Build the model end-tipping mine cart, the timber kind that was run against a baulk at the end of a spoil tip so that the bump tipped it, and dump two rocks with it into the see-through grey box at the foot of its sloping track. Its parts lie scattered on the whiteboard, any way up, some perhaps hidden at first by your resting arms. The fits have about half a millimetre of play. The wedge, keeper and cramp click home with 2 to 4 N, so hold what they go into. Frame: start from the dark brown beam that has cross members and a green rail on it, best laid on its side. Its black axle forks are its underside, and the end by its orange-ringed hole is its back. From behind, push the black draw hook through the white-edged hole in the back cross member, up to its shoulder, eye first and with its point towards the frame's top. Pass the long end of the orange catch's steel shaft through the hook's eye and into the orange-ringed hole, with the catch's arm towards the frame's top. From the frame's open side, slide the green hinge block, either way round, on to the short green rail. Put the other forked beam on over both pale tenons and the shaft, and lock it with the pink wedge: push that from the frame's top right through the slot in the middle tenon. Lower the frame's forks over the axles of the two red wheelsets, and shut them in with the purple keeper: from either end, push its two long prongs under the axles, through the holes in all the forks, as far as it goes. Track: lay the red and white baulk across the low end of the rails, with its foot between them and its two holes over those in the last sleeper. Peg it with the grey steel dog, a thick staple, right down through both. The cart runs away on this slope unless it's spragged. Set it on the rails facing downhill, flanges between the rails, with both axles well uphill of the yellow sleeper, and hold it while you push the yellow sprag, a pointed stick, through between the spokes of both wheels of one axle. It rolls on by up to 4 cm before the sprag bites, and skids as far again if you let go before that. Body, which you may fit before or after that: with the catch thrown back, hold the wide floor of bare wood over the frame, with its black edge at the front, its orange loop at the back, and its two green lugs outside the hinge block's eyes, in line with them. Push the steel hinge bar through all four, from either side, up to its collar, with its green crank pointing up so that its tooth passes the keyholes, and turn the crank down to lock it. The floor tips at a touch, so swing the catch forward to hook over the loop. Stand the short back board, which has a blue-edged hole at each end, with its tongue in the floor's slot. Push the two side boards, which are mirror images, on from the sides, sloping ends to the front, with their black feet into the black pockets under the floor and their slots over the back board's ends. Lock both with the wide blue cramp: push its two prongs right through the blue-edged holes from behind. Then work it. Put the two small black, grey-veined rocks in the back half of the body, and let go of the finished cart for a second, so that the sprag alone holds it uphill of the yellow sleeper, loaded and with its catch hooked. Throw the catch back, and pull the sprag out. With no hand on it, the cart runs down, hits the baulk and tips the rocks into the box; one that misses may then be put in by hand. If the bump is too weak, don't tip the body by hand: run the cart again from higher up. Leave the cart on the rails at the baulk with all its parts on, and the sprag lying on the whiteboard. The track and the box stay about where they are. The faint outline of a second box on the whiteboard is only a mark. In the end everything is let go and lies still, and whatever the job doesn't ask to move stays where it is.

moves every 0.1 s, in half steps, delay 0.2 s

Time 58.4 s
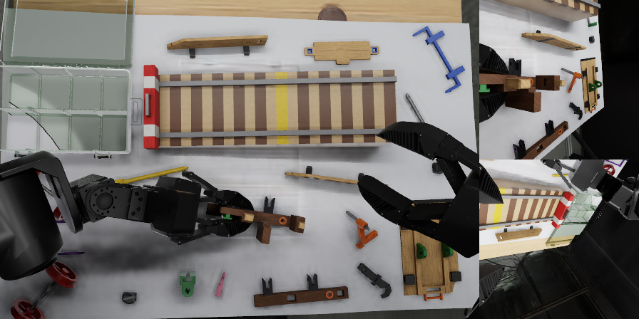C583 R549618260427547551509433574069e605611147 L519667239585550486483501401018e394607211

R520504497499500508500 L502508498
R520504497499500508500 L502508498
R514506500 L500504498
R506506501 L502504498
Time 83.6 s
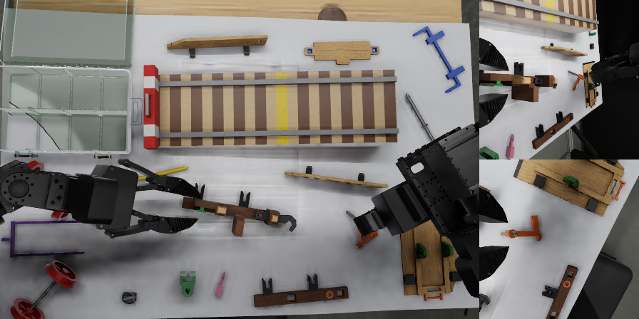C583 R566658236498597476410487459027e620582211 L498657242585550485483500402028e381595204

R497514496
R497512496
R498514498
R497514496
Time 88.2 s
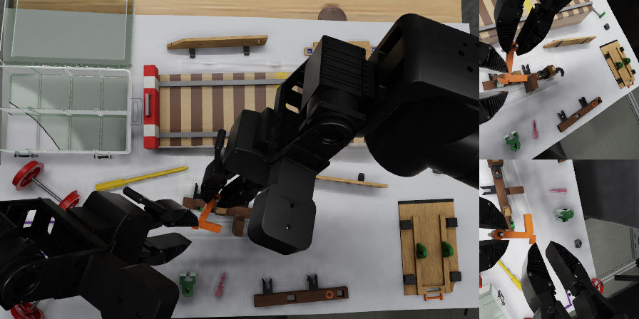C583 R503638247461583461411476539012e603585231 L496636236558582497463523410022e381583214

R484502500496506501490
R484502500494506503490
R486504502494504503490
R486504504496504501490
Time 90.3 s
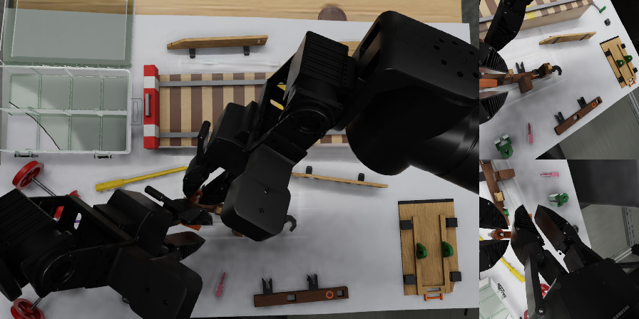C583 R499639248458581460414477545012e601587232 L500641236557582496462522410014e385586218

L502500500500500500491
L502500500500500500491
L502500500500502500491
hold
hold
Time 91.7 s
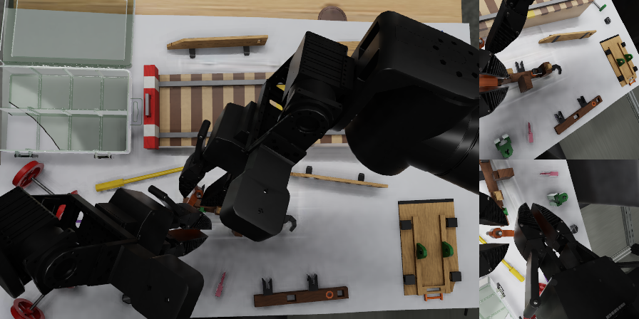C583 R499639248457581460414477545020e601587232 L501641236557582495462521410009e386586219

R507492507
R512480513
R514472516
R515472518
R523460517505504505500
R528446516509506509500
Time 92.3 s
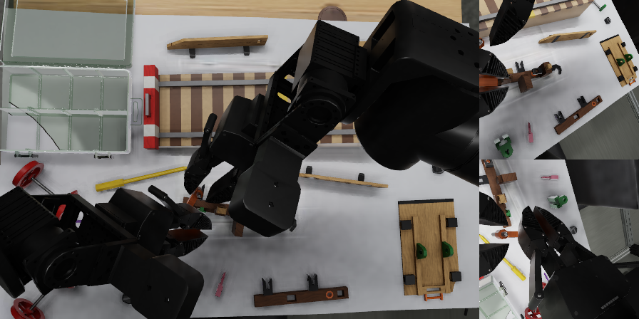C583 R501634249458581460414477545020e603585231 L501641236557582495462521410009e386586219

R537462507518510516500
R542486498525512523500
R553516491527510521500 L500476502501494490491
R553530487527508519500 L501454504501488480491
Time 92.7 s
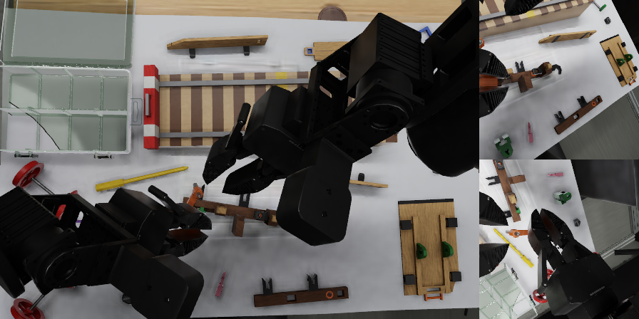C583 R508627252446580473421462547020e612581222 L501641236557582495462521410009e384586217

R555540486527504517500 L513456506500482474491
R557548490528502516500 L527468502496482472491
R537534493517502510500 L522482497496488482491
R537536493515500506500 L526490498496488484491
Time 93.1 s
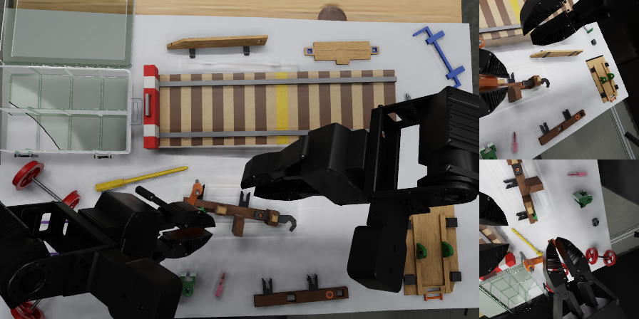C583 R519634251434575493429441539020e624577207 L504633237571571501476526406010e381586212

R542544496524498511500 L540490497493484479491
R544546496517500506500 L535494491491486481491
R544548496517498506500 L539504491490484487491
R544552500523496509500 L551510489486480490491
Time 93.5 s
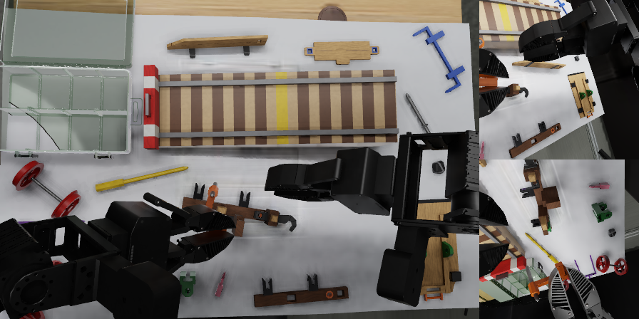C583 R526641250430571503433432530020e628574198 L510632237579562506489524404010e382591210

R546552498517498504500 L550510485486484490491
R538546499513498504500 L548520483484484498491
R537542503517496506500 L552534481478482505491
R532540500512496502500 L550526483484486504491
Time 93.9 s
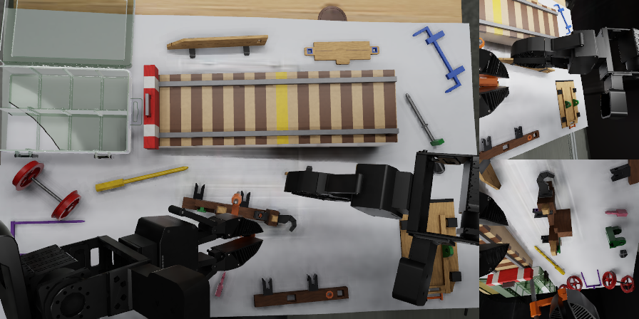C583 R534650251425565511436425516020e630573193 L519635234580559512503515401010e390600213

R518522498 L539536487487488508491
R506508497 L530542486487488510491
R502504498 L526540484487490510491
R502504498 L523534489489492510491
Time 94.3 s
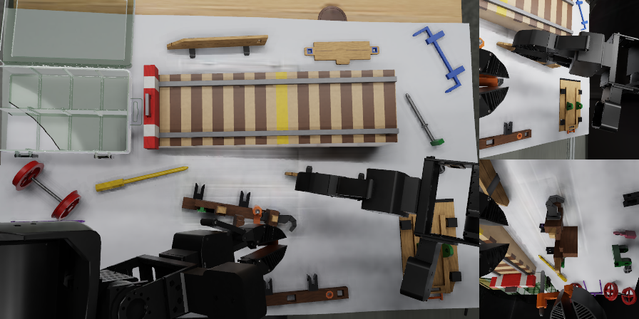C583 R538654252424564514437423510020e630573192 L528642231575565513512505401010e403611216

R502504498 L514518496495496505491
R502504498 L506514497e503496508
L502520500498498502491e495492509
L500524500
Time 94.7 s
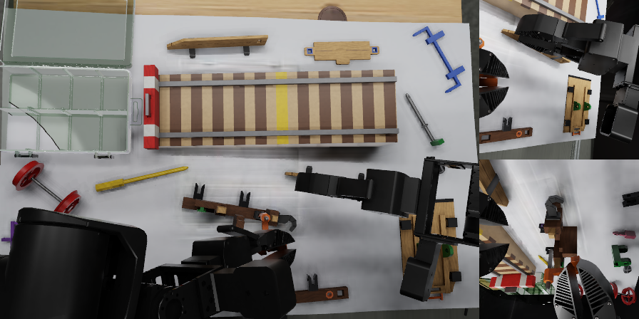C583 R538654251424564513437423511020e630573192 L531646229573568512516501401010e411617217

L504518497498498502491
L504516497
L503516495498500502491
L501516496
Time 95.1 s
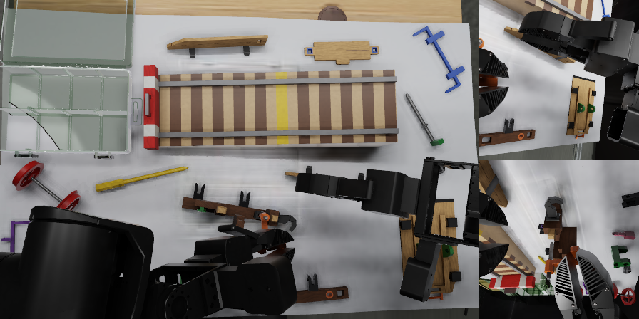C583 R538655251424564513437423511020e630573192 L531651229571569513517501401010e411616217

L503514495496500503491
L502510498
hold
hold
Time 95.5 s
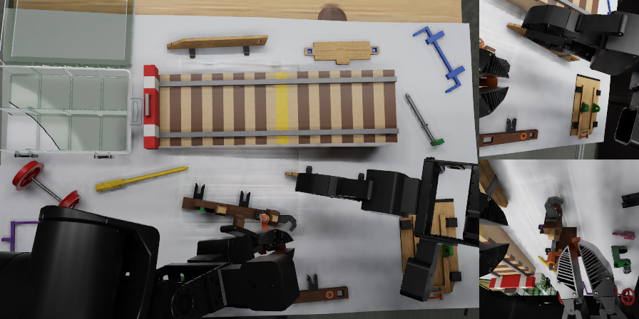C583 R538655251424564513437423511020e630573192 L532653228570571511517499401010e411617217

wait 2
L500500500502500498491
L500502502
L497508496
L499508496
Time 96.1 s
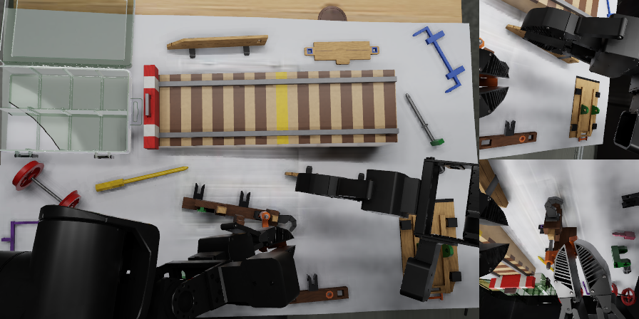C583 R538655251424564513437423511020e630573192 L532653229571570513517500402010e411617217

L499506496
L499504496
hold
hold
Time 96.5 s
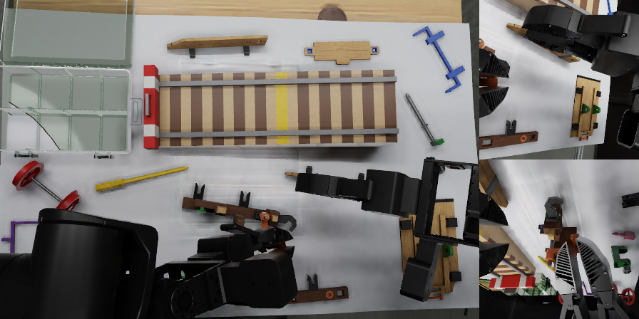C583 R538655251424564513437423511020e630573192 L532654229571570512517500401010e410617216

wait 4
L500500502
L500504502
L500506500
L498508500
L500508500
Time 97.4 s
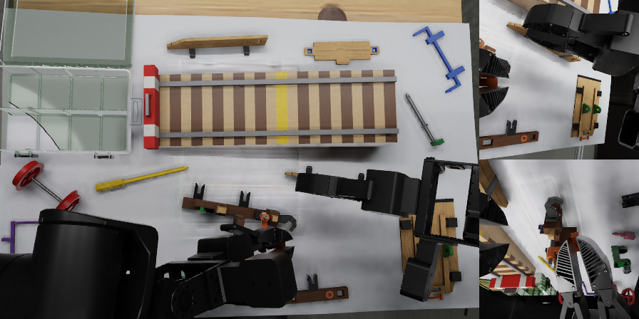C583 R538655251424564513437423511020e630573192 L532655229571570512517500401010e410617216

L500506500
hold
hold
hold
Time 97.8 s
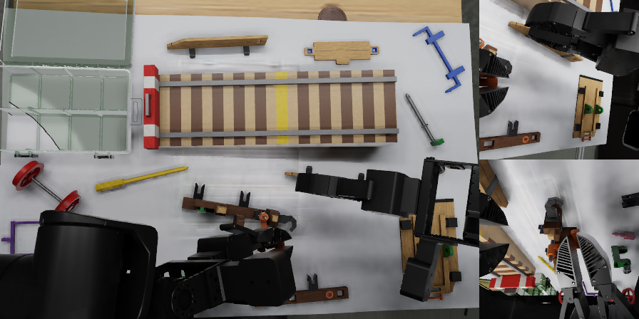C583 R538655251424564513437423511020e630573192 L532656229571570512517500401010e410617216

hold
L500502498
L500510500
L500518500
L500520498
L500518498
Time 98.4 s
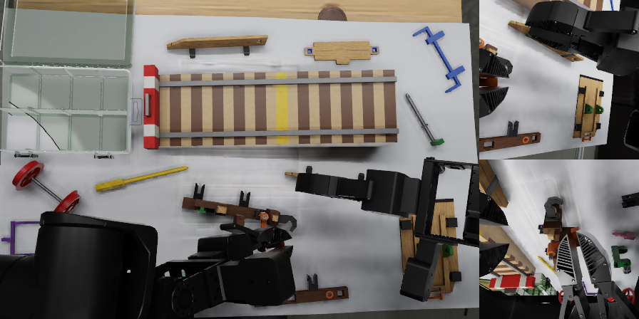C583 R538655251424564513437423511020e630573192 L532658229571570512517500401010e410617216

L500512498
L498510500
L498510500
L498510500
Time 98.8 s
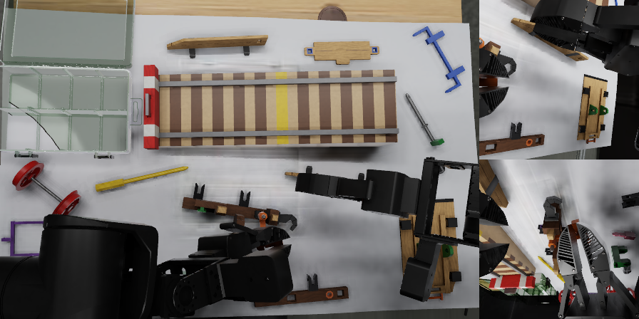C583 R538655251424564513437423511020e630573192 L532660229571570512517500401010e409617215

L500510498
L500510498
L500510498
L500506500
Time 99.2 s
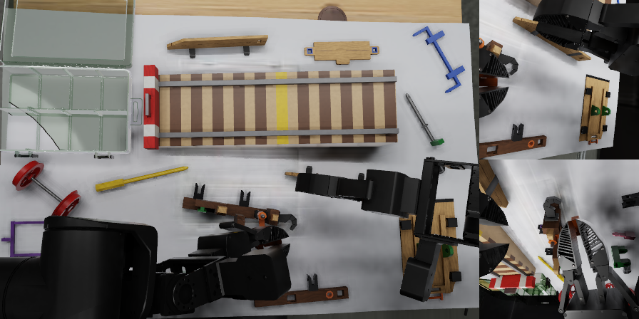C583 R538655251424564513437423511020e630573192 L532662229571570512517500401010e409617215

hold
hold
hold
hold
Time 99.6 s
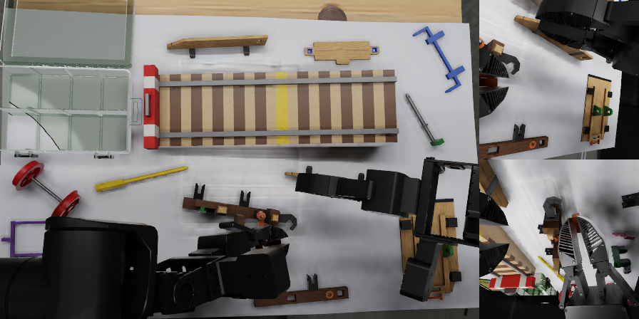C583 R538655251424564513437423511020e630572191 L532663229571570512517500401010e409617214

R514476486494500497500 L500500500500500500514
R529454474489502495500 L500500500500500500508
R518462487 L500500500500500500506
R508472471487498494500 L492492499
R508470444476496487500 L483484496
R508470456482498488500 L486482498
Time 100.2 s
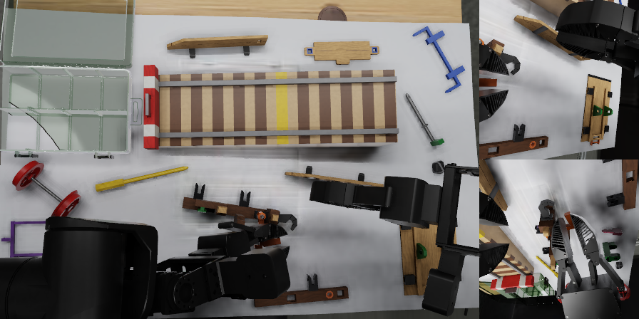C583 R542649245427568508434427519020e631567188 L531663228570570512517500401017e408616214

R494478454482496488500 L486482500
R484484440475492483500 L482478500
R484486456484492488500 L486482502
R472490461488490487505 L488470518503494495500
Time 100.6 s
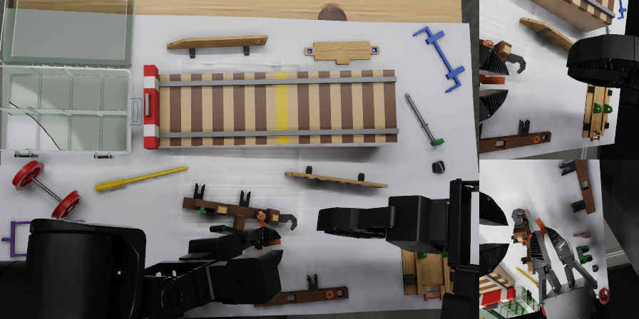C583 R543645233435576493426440529020e632566187 L528660227570570511517499401017e405615214

R461494453483488482505 L484456530503488494500
R460492457486488488500 L486460528503488494500
R459496465492488487500 L474468532503488494500
R453500466494488483500 L457470538503486494500
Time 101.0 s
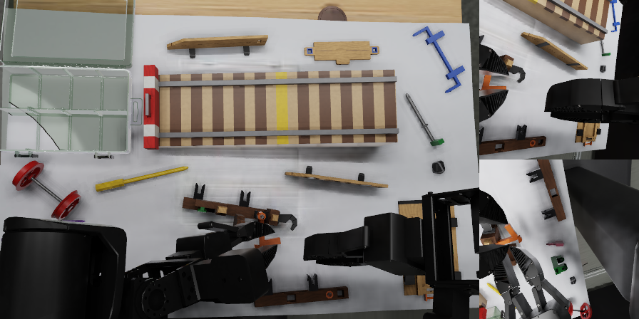C583 R537644225444581481418451530024e630569191 L525653232572568517523500403017e400612212

R442498460494484483500 L448468548505484493500
R464498475497490490500 L469478526501490496500
R461498479499490490506 L462486519500494498500
R451506479500486482506 L447486523502496498500
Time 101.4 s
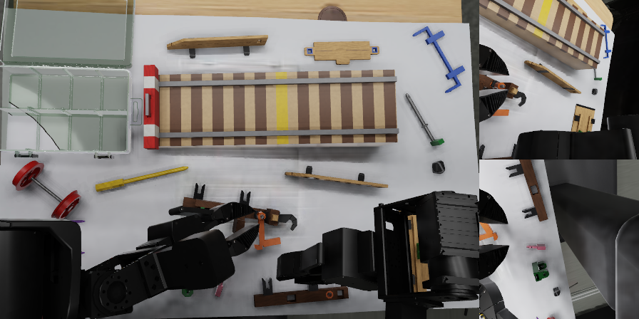C583 R529645218456586473411462525024e627577199 L517649239572565524532501405017e392607207

R433504471498482484500e446580566 L432486532504494497500
R457502480499488490500e461556540 L456490518
R455504484501490490500 L455494512500500500500
R448510487504488483500 L443494512500504500500
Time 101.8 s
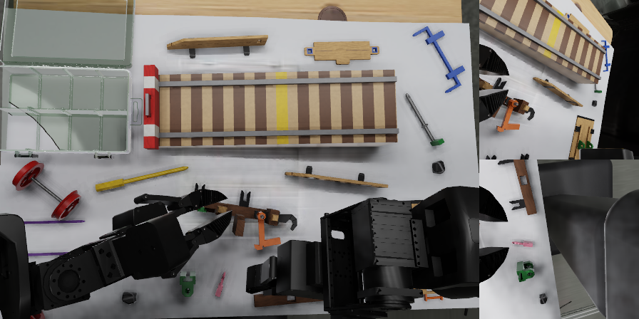C583 R520647214469590469405473518030e619588209 L506647244572563527535501406017e383599202

R433510481504484483500 L426496522501504504500
R456506488504490487500 L451498513
R458510492504492487500 L452498515501502504500
R449518493506490483500 L439498508500506502500
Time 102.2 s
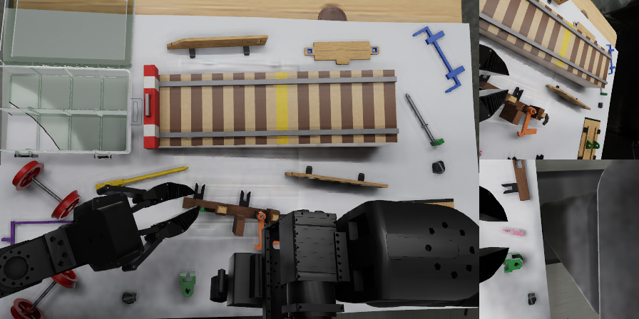C583 R510649212482593469402484510030e605598220 L495646246573564525532500405017e375589196

R436522489506486483500e399508574 L423502515501506504500
R459516494505490489500e434482560 L449504509499504504500
R478520501505494491500 L450504507499506504500
R482526498505496491500 L446502503501510504500
